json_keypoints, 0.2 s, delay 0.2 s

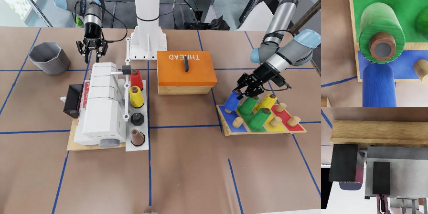R 327 -264 215, 97 1 -26, -2 100 -5, 45. L 488 439 142, 29 -50 -81, 94 -2 35, 49. Camera 801 6 705, -41 7 -91, 6 100 5
{"right": {"points": [211.3, -264.2, 245.9, 327.8, -296.1, 216.6, 326.7, -231.1, 213.6]}, "left": {"points": [453.3, 499.7, 239.1, 520.7, 438.6, 153.6, 455.7, 439.9, 129.5]}}

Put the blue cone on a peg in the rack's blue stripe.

{"right": {"points": [211.3, -264.2, 246.1, 327.8, -295.8, 216.6, 326.6, -231.1, 213.6]}, "left": {"points": [464.7, 500.3, 211.2, 513.2, 439.4, 118.7, 485.6, 440.0, 108.5]}}
